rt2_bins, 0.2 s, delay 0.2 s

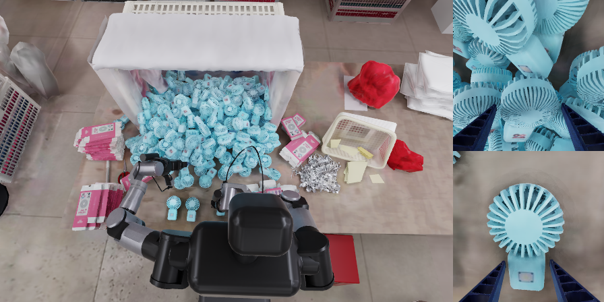R 238 79 33, 9 13 -99, -3 -99 -14, 56. L 467 310 107, 39 -36 -85, 16 93 -32, 83. Camera -8 58 1348, 41 0 -91, 2 -100 1

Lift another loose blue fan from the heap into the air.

0 128 128 128 128 128 128 116 129 128 125 128 128 128 147
